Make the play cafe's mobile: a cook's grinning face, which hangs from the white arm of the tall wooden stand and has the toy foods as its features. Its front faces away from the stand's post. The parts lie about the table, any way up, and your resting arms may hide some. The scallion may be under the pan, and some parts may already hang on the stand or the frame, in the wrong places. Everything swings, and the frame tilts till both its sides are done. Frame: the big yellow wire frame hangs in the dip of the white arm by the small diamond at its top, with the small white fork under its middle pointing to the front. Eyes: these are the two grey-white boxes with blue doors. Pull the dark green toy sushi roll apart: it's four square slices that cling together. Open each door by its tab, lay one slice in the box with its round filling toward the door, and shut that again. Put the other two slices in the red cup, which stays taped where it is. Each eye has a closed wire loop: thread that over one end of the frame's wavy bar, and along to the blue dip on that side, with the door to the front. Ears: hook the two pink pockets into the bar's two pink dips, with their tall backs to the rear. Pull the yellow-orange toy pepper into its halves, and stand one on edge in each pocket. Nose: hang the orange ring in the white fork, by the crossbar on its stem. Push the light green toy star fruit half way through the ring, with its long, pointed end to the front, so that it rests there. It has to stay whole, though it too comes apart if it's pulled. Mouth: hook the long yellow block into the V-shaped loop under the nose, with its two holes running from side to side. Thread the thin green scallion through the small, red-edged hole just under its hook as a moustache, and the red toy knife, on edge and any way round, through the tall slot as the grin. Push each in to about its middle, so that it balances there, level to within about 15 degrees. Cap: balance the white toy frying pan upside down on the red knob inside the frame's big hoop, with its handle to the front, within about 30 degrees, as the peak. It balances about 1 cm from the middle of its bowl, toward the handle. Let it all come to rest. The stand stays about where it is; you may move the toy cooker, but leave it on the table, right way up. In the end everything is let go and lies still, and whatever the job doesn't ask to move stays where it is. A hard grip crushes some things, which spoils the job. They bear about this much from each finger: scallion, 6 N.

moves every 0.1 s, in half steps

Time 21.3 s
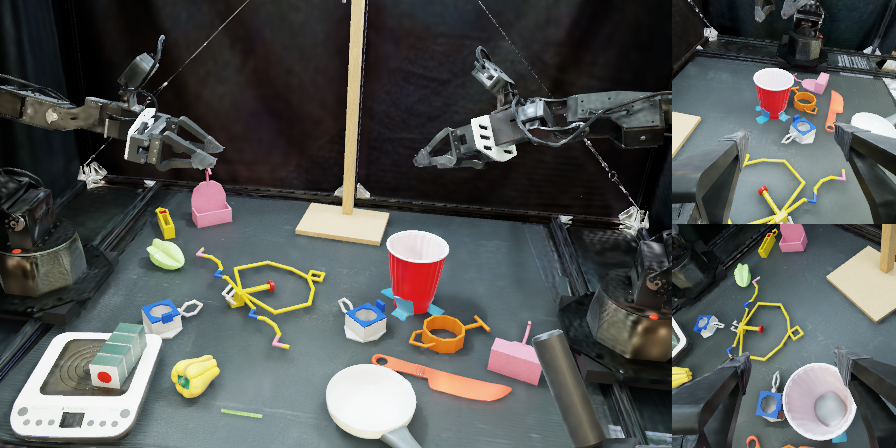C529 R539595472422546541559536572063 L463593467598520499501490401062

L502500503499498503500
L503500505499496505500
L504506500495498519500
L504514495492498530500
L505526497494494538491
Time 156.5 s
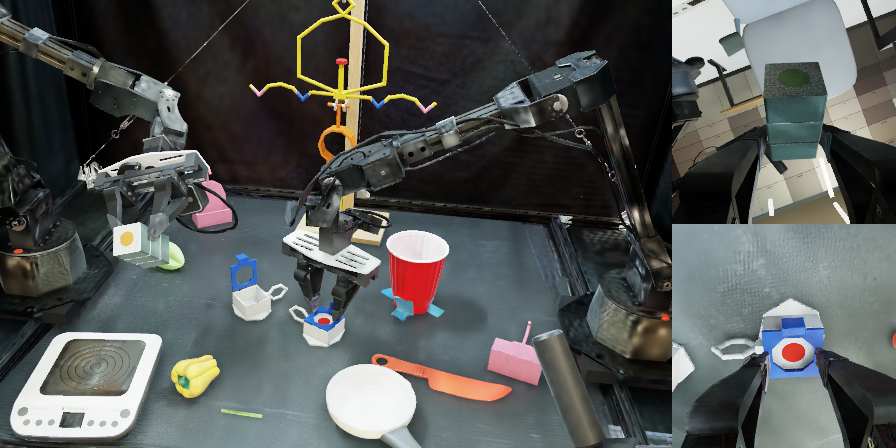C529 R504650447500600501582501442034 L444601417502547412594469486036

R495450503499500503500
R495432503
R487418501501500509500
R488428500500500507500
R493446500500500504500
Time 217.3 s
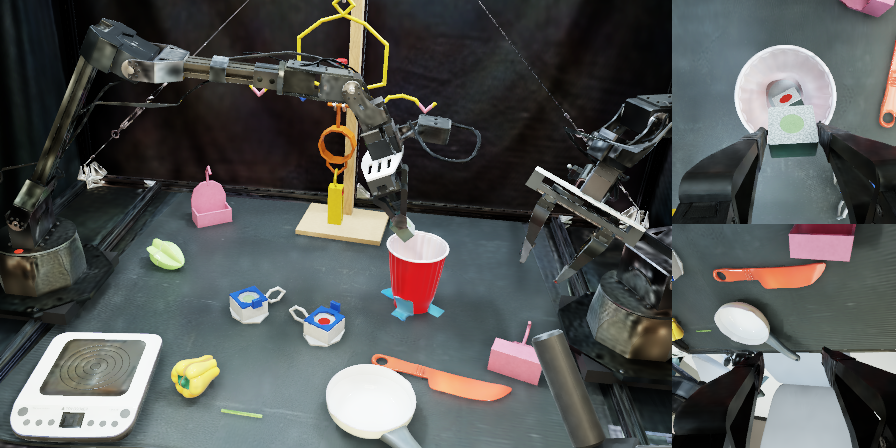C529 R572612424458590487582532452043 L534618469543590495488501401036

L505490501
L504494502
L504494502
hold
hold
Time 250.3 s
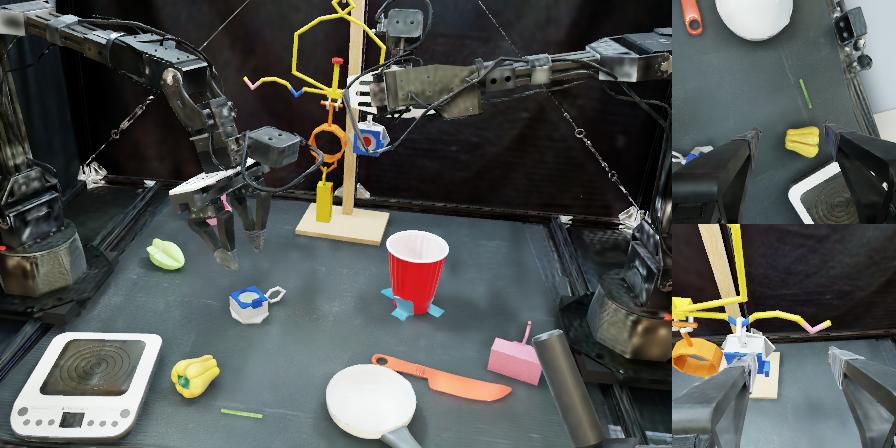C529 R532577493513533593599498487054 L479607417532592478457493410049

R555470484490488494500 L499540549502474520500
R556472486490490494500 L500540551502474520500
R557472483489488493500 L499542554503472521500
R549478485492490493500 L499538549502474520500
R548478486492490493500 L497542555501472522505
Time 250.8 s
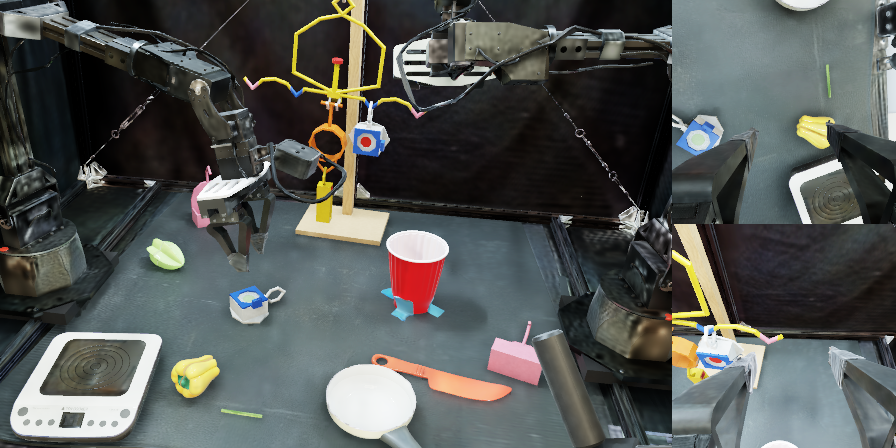C529 R545567490506540591600497495054 L479613427523596484476490403052

R547474485492488493500 L498546564501468525505
R540480486493490492500 L502548571502462527505
R528490488493492492500 L503546570502460527500
R509506492497494490500 L502542568502460527500
R498514497498498492500 L502540568499462526500
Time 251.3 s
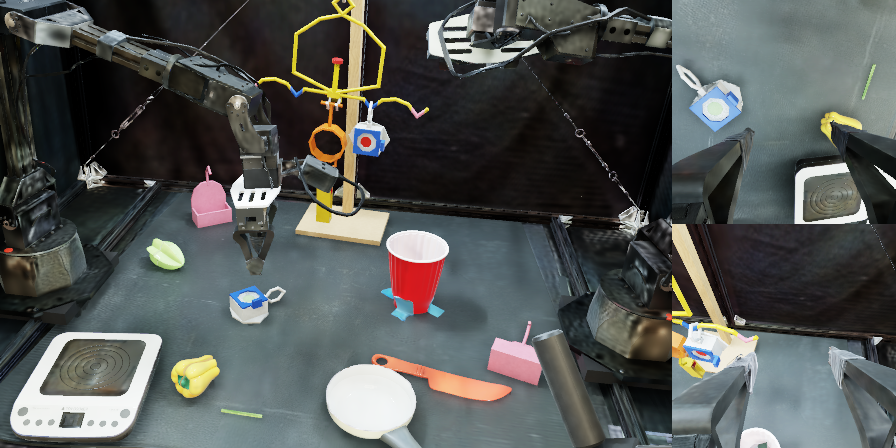C529 R553560487501545589600496501054 L479623440508599489506489401057

R492518498499498491500 L504536567499462526505
R490518499500498493500 L504534567501462525505
R490518499500498493500 L505530564501462525500
R490518499500500493500 L504526562499462526500
R491518501500500493500 L504524562499460526500
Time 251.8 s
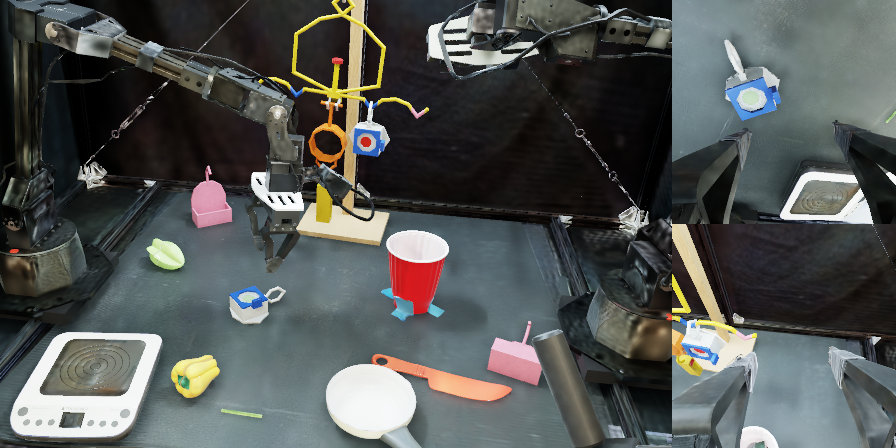C529 R553561487501545589600495502054 L480630453491599489536493407062

R491512501 L502522559498464524500
R494506501 L501514541498474517500
R498504501 L498518529499480514500
L499522522500484512500
L497522523500484512500
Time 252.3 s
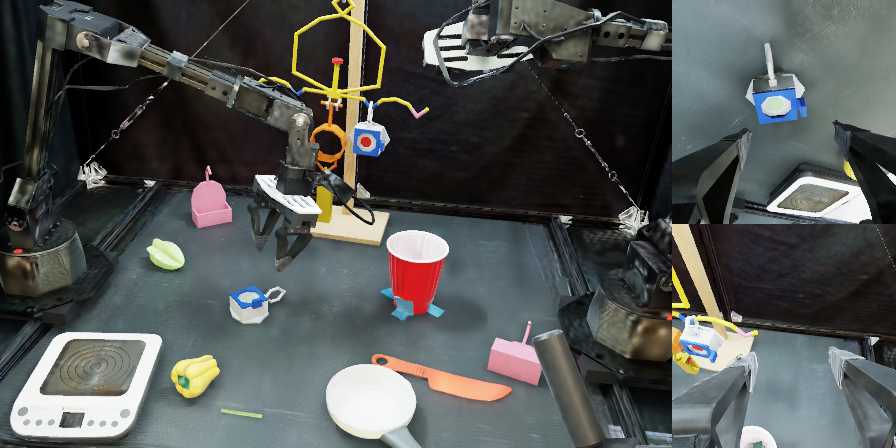C529 R552562487502545589600493502054 L480634460482597486552498414062

L499514519500488507500
L495512512500492504500
L494512506500496504500
L491516505
L489518504500496504500
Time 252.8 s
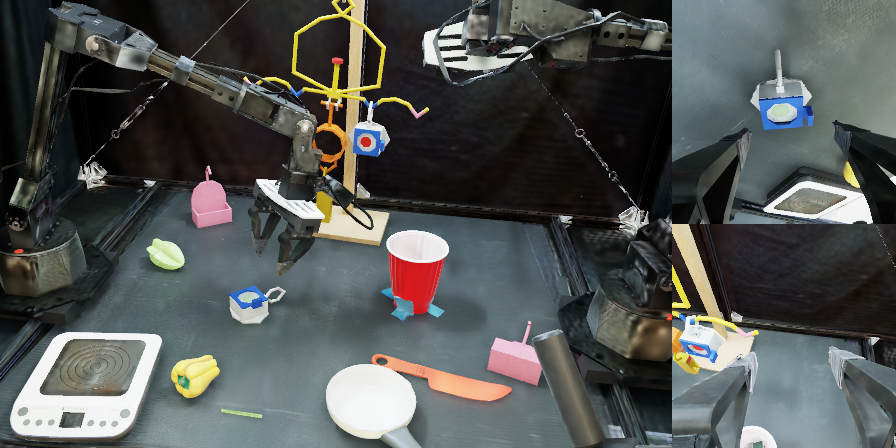C529 R552562487502545589600493502054 L480637462480597485555499416062

L487520505502496503500
L488518503
L490512503
L490508503
L490504503
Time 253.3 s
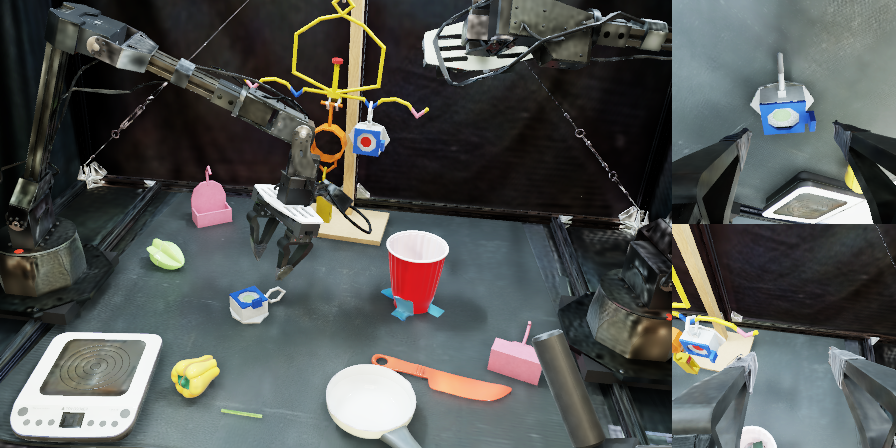C529 R552562487502545589600493502054 L480639462480597486556499417062

L490504503
L490504503
L493502504
L495502503
hold
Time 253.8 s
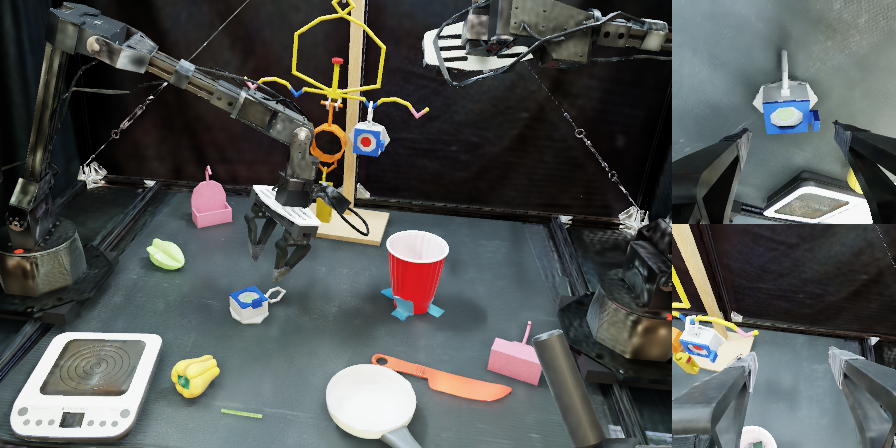C529 R552562487502545589600493502054 L479639462479597486556500417062

hold
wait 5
L496518493
L492536486
L492534486
L493536488
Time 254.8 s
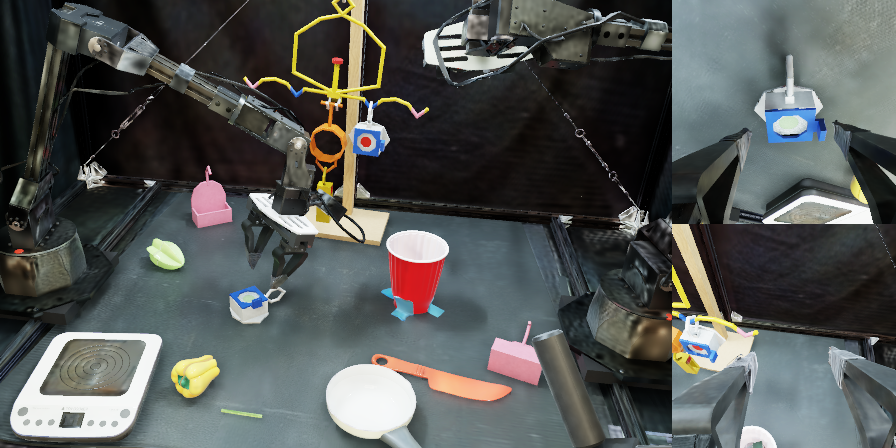C529 R552562487502545589600493502054 L478644462479597486557500418062

L492536486
L493534488
L494530490
L494528490
L495526491
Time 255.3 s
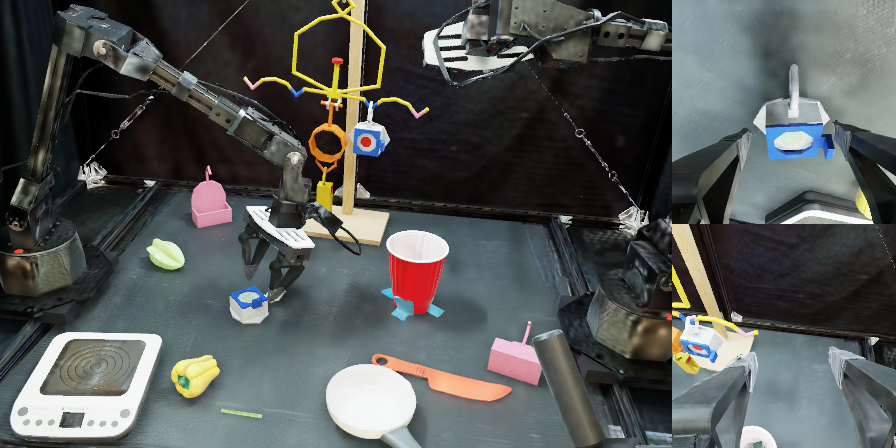C529 R552562487502545589600493502054 L476649462479597486558500418062

L495524491
L495522491
L495522491
L494522490
L497516490
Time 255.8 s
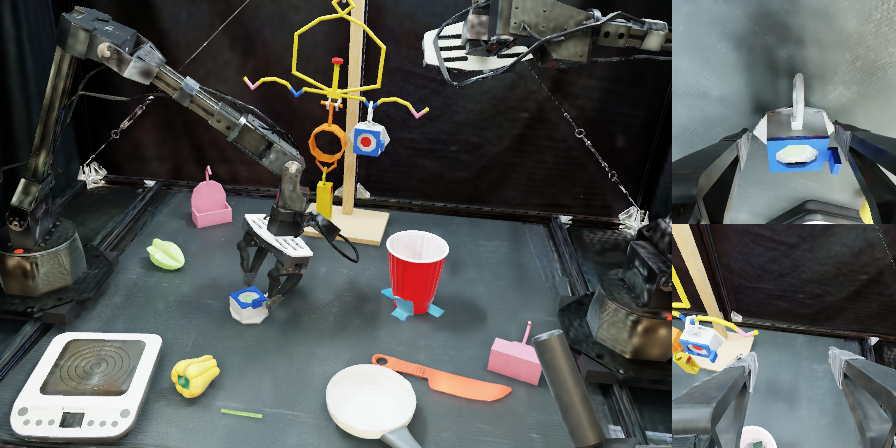C529 R552562487502545589600493502054 L476653462479597486558501419062

L497510490
L497508490
L497506490
L499506491
L497506490
L499504494
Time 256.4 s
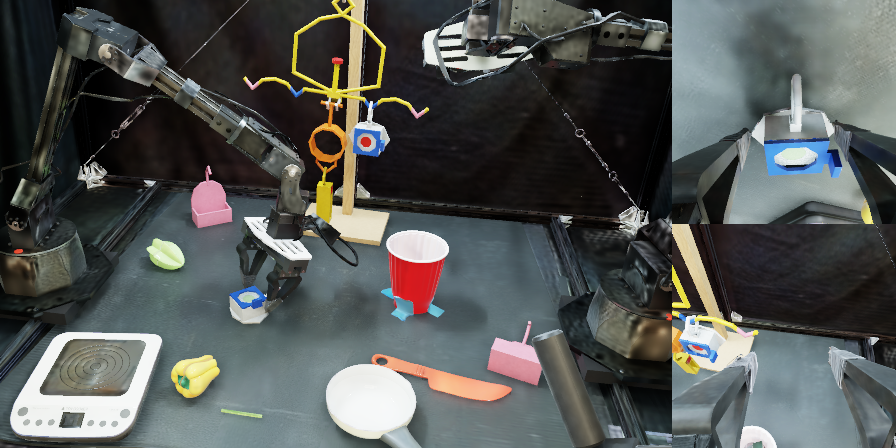C529 R552562487502545589600493502054 L475653461479597486557501418062

L498502497
hold
hold
hold
L500500500500498500460
L500500500500498500460
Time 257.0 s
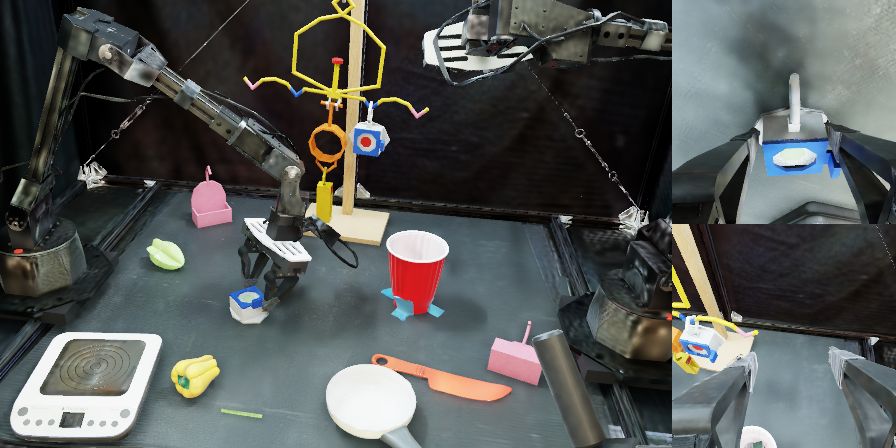C529 R552562487502545589600493502054 L475654460479597486557500418047

L500500500500498500460
L500500500501500502460
L500500500500500500460
L500500500500500500460
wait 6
L505470501
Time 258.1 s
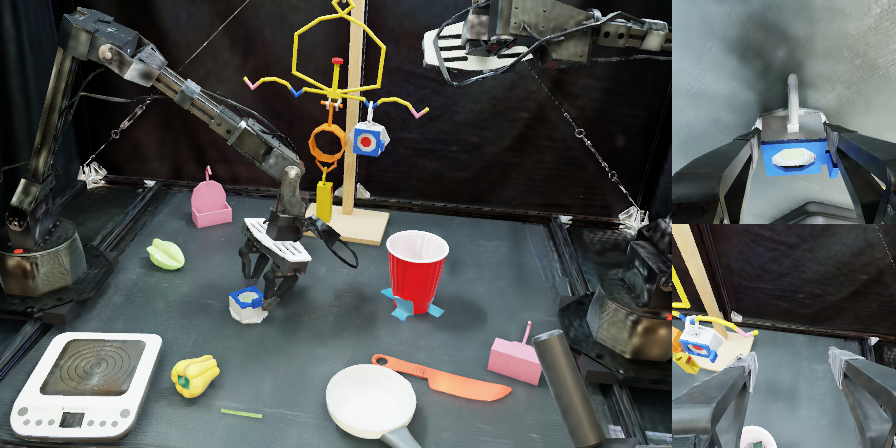C529 R552562487502545589600493502054 L475654460478596486557501418045

L510440501501500497490
L511414507505498493490
L510396513509496488490
L499408531520492483490
L488422546530490480490
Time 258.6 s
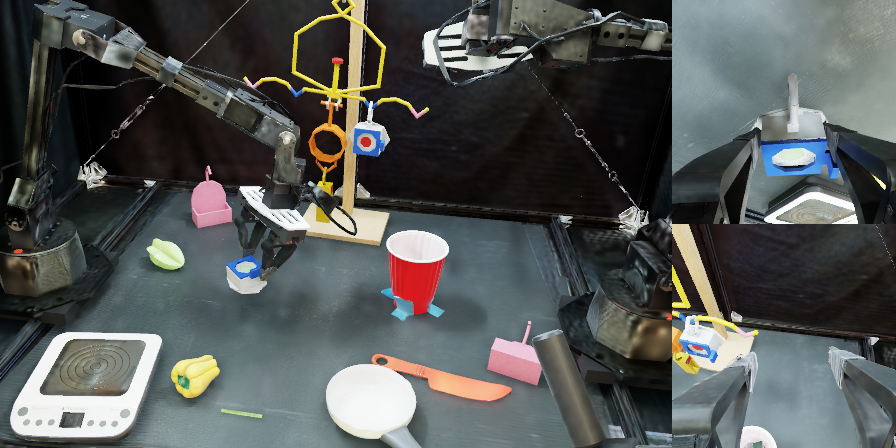C529 R552562487502545589600493502054 L474639464481598493559505420045

L485438555535488477490
L483448558537488476490
L486452559538488473490
L487452561538488473490
L486450564538488473490
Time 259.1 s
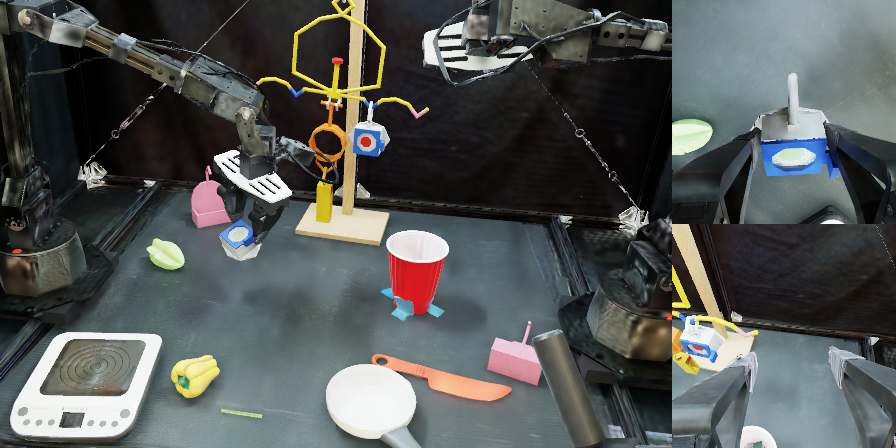C529 R552562487502545589600493502054 L470630476497598519569516430045

L487448565538490473490
L488446567539490475490
L486444568539490475490
L484442567539488475490
L483440570540488477490
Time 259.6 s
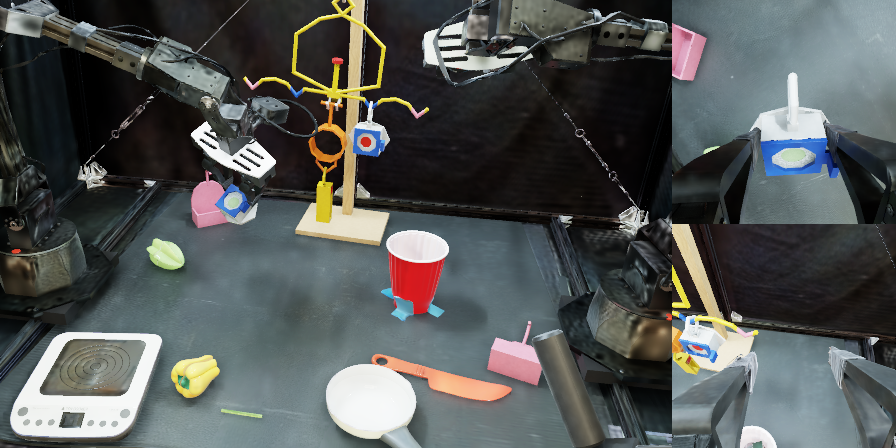C529 R552562487502545589600493502054 L466619490510588546579521443045

L485440569540488477490
L482440568540488477490
L479438572540488477490
L476436574541486479490
L474436575541486479490
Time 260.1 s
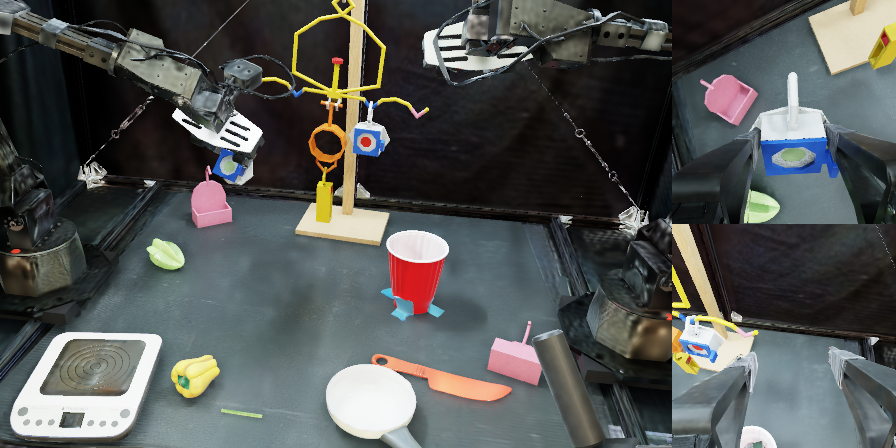C529 R552562487502545589600493502054 L462608504518569570588520457045

L471438574539486480490
L469436574538486478490
L464434574540484477490
L464434569540484477490
L465434564540486477490
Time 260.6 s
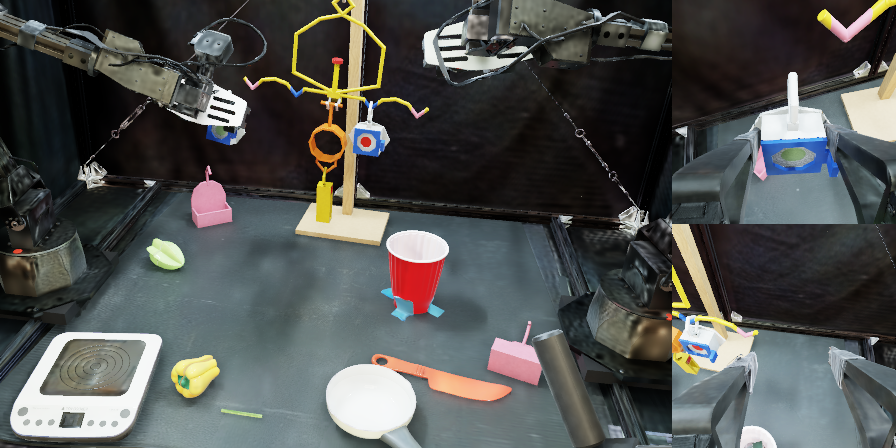C529 R552562487502545589600493502054 L456595518520545587595513472045

L476442553536488482490
L485450546531490486490
L501466530523494491490
L509480516514498496490
L515490505509500499490
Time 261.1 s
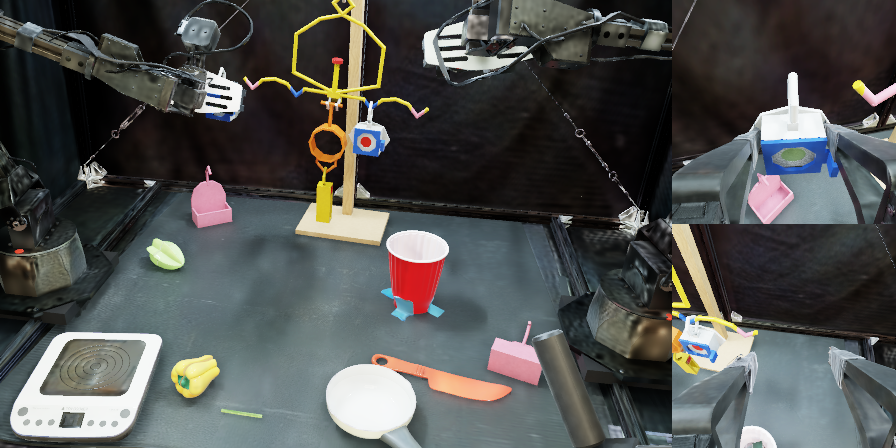C529 R552562487502545589600493502054 L454588524519529594597508478045

L516492504507500500490
L520490502506500499490
L519488501
L514488501
L510490501
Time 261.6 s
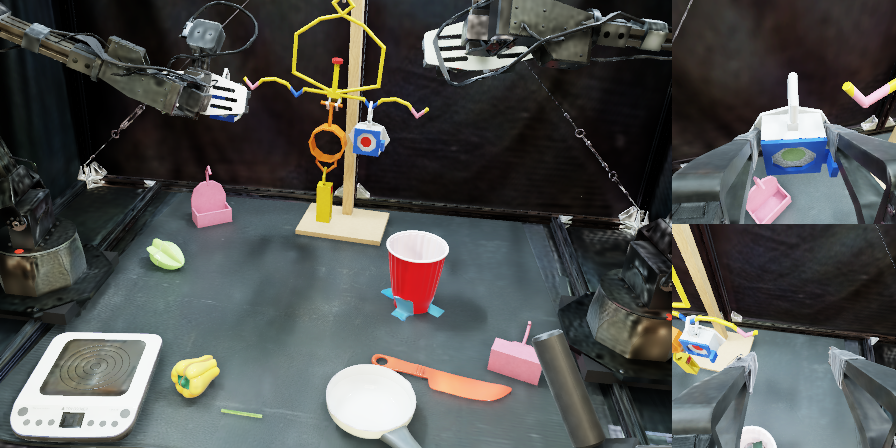C529 R552562487502545589600493502054 L456588524519527594597508478045

L508488502
L508488502
L508488502
L505492501
L503496501
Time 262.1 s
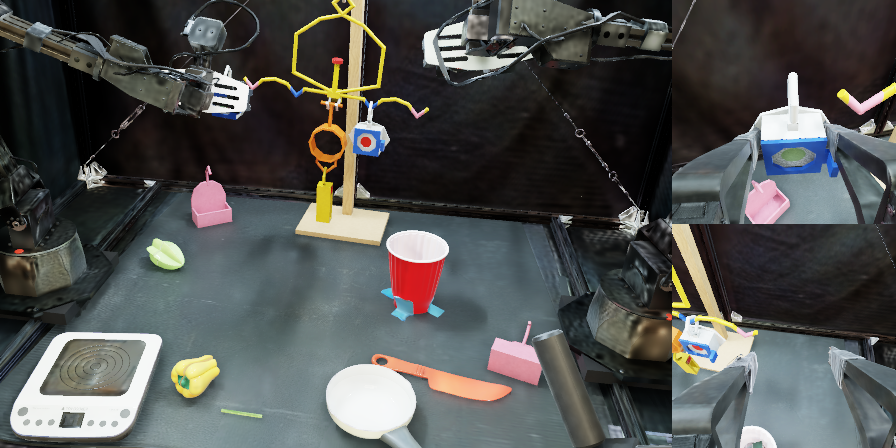C529 R552562487502545589600493502054 L457587524519526595597508478045

hold
hold
hold
L508500498
L514502496
L516502495
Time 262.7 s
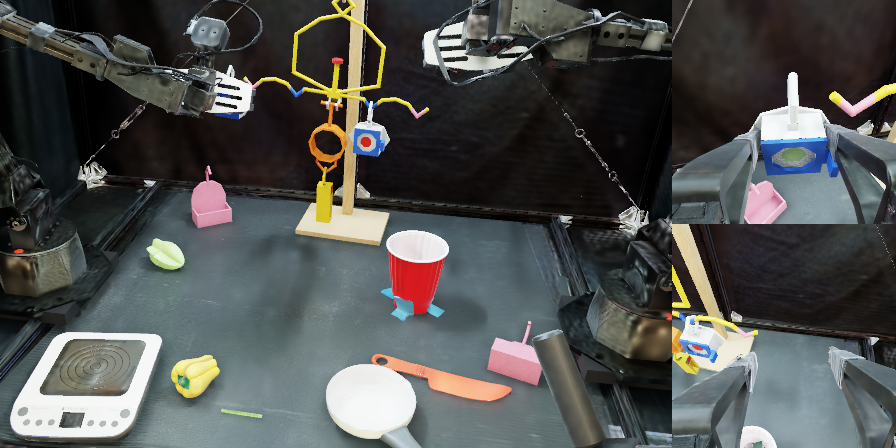C529 R552562487502545589600493502054 L459587524519526595597508478045

L511502496
L511502496
L513500495
L513502495
L508502498
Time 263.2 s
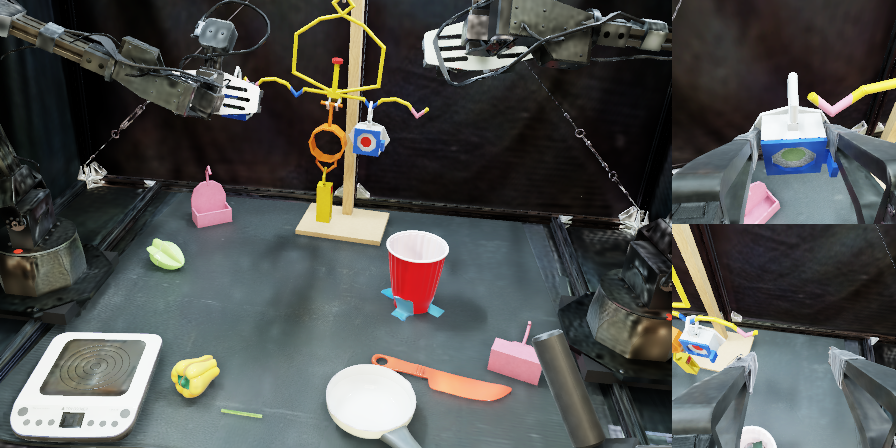C529 R552562487502545589600493502054 L462587523519525595597508478045

hold
hold
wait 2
L511506498
L525510495
L529514495
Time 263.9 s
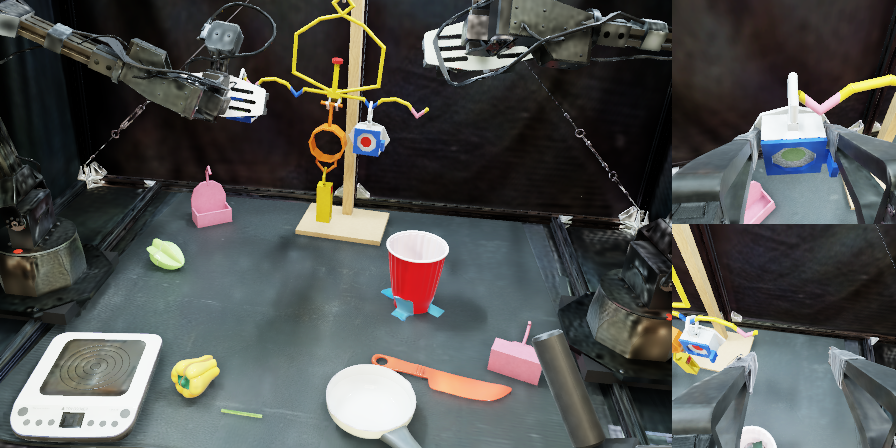C529 R552562487502545589600492502054 L464588523519526595597508479045

L528516493
L522512494
L519508493
L518500494
L518496494
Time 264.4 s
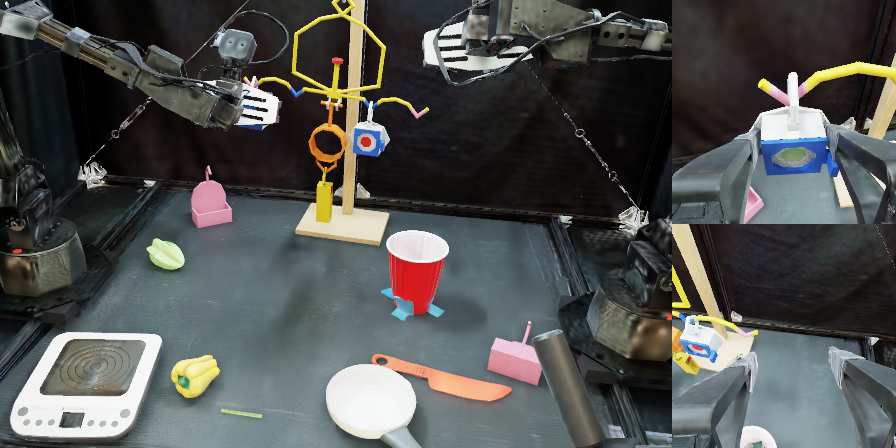C529 R552562487502545589600492502054 L469591521519526595597508479045

L525492495
L533490493
L522494494
L521494492
L520496495
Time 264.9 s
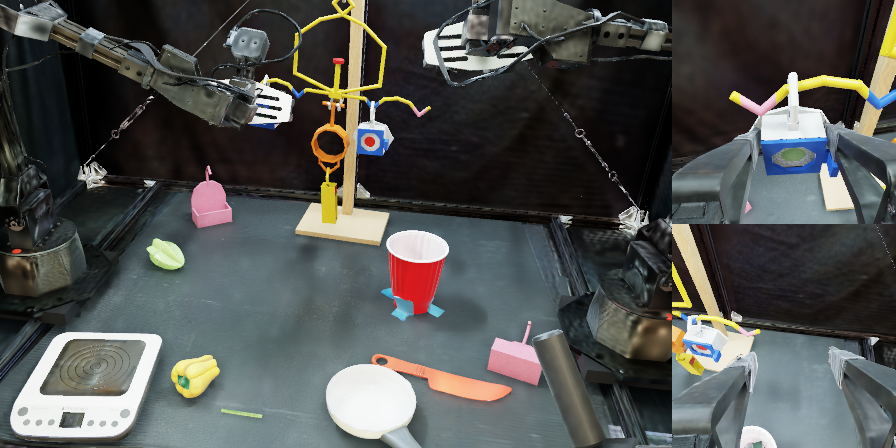C529 R552562487502545589600492502054 L475590520519525595597507479045

L521496492
L513496495
L511496496
L511500496
L514500496
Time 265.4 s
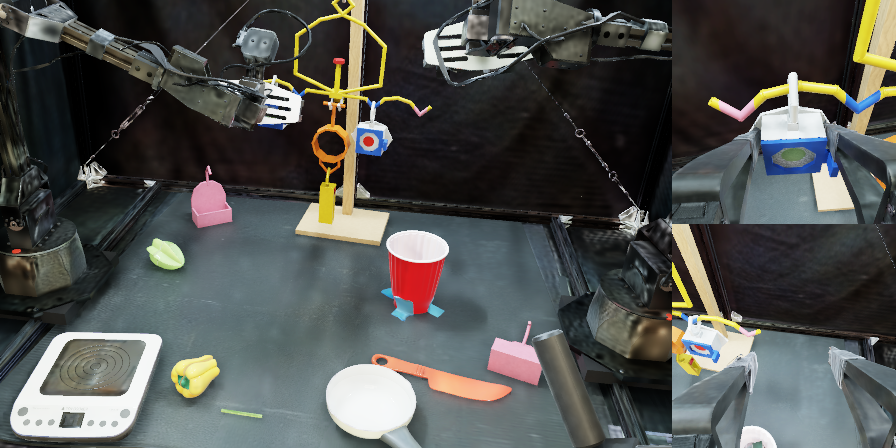C529 R552562487502545589600492502054 L478590520519525595597507479045

L516500495
L511498496
L507500496
L502496496
L499496498
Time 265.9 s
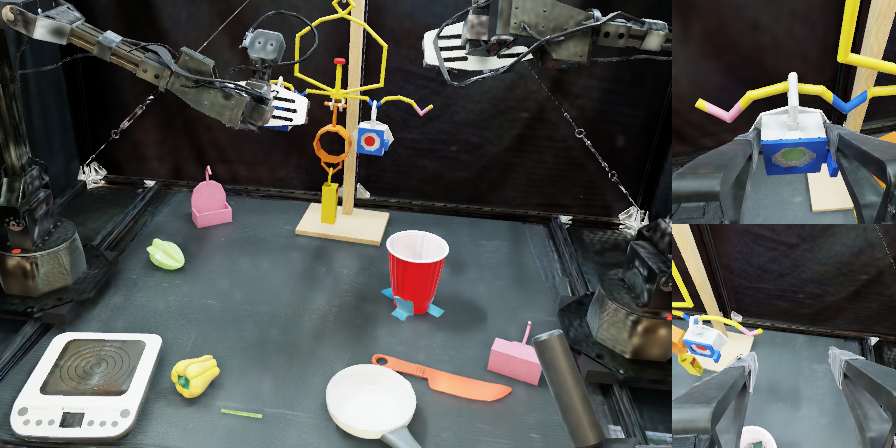C529 R552562487502545589600492502054 L480590519519525595597507479045

L497496499
L497498499
L497496499
L497498499
hold
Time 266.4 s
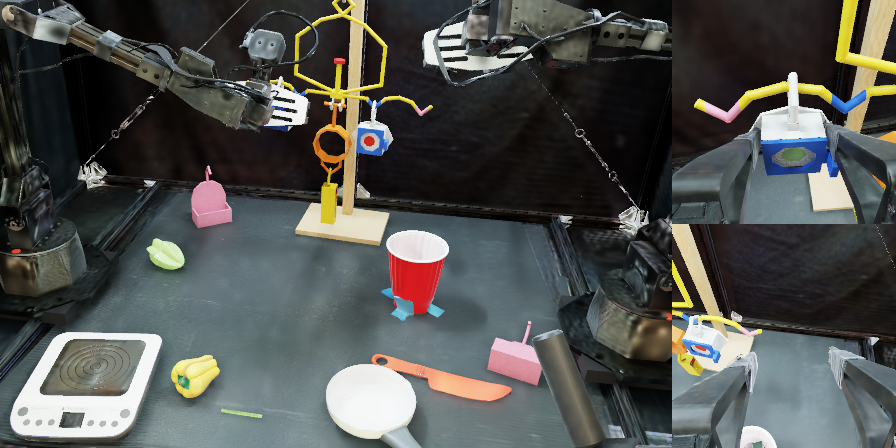C529 R552562487502545589600492502054 L480590519519526595597508479045

hold
hold
hold
hold
hold
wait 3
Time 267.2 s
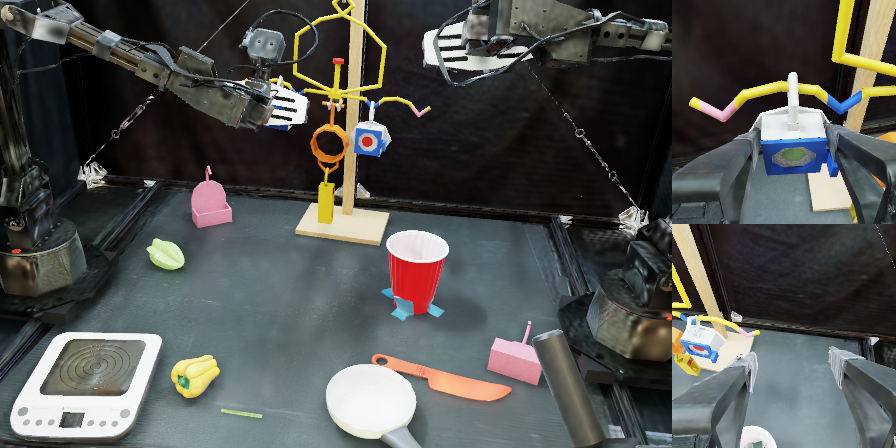C529 R552562487502545589600492502054 L480590519519526595597508479045

hold
hold
L510498497
L520496495
L525494495
L524502493
